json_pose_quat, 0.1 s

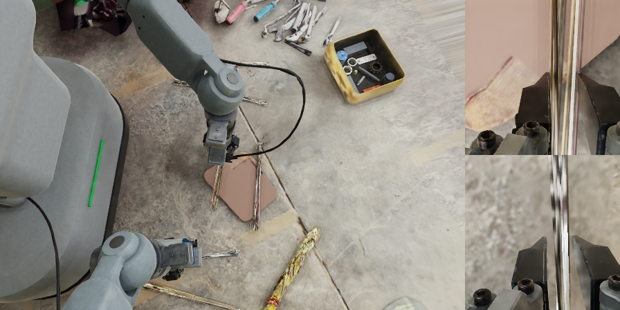R 246 -175 69, 21 3 -98, 17 -98 0, 16. L 316 97 56, -1 -21 -98, -100 6 0, 16. Camera 366 -182 979, -2 31 -95, 100 7 0
{"right": {"position": [0.246, -0.175, 0.069], "rotation": [0.008, -0.991, -0.087, -0.105], "gripper": 0.016}, "left": {"position": [0.316, 0.097, 0.056], "rotation": [0.077, 0.681, -0.725, 0.075], "gripper": 0.016}}

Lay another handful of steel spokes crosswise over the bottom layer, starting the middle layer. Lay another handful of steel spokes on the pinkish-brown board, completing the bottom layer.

{"right": {"gripper": 0.000}, "left": {"position": [0.325, 0.075, 0.047], "rotation": [0.075, 0.688, -0.718, 0.074], "gripper": 0.000}}
